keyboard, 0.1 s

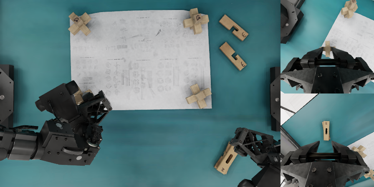R 280 619 -142, -12 97 -22, -84 2 54, 47. L -167 633 -2, -30 82 49, 87 1 50, 32. Camera 698, 0 100 2, 100 0 0

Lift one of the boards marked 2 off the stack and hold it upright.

L> d1 r3 s1
